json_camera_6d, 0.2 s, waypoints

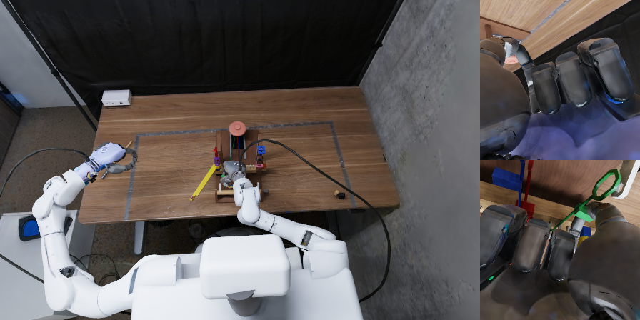R -79 75 1350, -23 44 87, -23 84 -48, 8, tips -55 -157 232, -54 -172 232, -27 -148 136, -6 -149 133, 15 -156 127. L -412 9 1172, 36 26 89, 10 -97 24, 0, tips -45 170 221, -48 175 224, -23 156 128, -5 159 123, 14 165 116. Camera 1304, 0 -48 -87
{"right": {"position": [-0.079, 0.075, 1.350], "rotation": [0.945, 0.310, 0.099, -0.226, 0.845, -0.485], "gripper": 0.008, "thumb": [-0.055, -0.157, 0.232], "index": [-0.054, -0.172, 0.232], "middle": [-0.027, -0.148, 0.136], "ring": [-0.006, -0.149, 0.133], "little": [0.015, -0.156, 0.127]}, "left": {"position": [-0.412, 0.009, 1.172], "rotation": [-0.926, -0.005, 0.377, 0.103, -0.965, 0.240], "gripper": 0.000, "thumb": [-0.045, 0.170, 0.221], "index": [-0.048, 0.175, 0.224], "middle": [-0.023, 0.156, 0.128], "ring": [-0.005, 0.159, 0.123], "little": [0.014, 0.165, 0.116]}}

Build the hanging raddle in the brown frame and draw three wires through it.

{"right": {"position": [-0.078, 0.076, 1.352], "rotation": [0.945, 0.314, 0.096, -0.231, 0.842, -0.488], "gripper": 0.004, "thumb": [-0.055, -0.157, 0.232], "index": [-0.054, -0.172, 0.232], "middle": [-0.027, -0.148, 0.137], "ring": [-0.006, -0.149, 0.133], "little": [0.015, -0.156, 0.127]}, "left": {"position": [-0.412, 0.009, 1.172], "rotation": [-0.926, -0.004, 0.377, 0.102, -0.966, 0.239], "gripper": 0.000, "thumb": [-0.045, 0.169, 0.221], "index": [-0.047, 0.174, 0.223], "middle": [-0.023, 0.156, 0.128], "ring": [-0.004, 0.159, 0.124], "little": [0.014, 0.165, 0.116]}}
